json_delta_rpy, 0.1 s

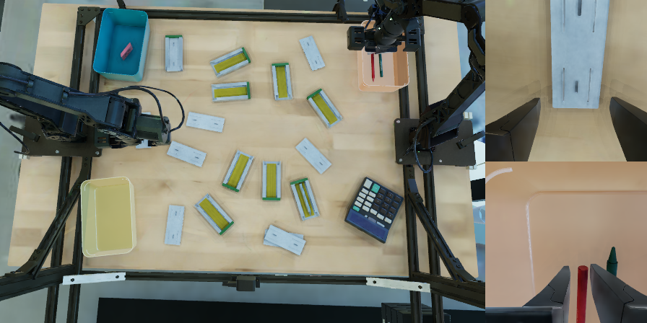R 259 -350 23, 1 -1 -100, 0 -100 1, 14. L -22 290 32, 0 0 -100, 8 -100 0, 52. Camera -246 18 1004, 18 0 -98, 2 -100 1

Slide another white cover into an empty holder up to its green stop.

{"right": {"position": {"x": -8.9, "y": 5.0, "z": 18.0}, "rotation": {"roll": 0.1, "pitch": -0.2, "yaw": 0.2}, "grip": 0.16}, "left": {"position": {"x": 0.1, "y": 0.0, "z": -5.4}}}
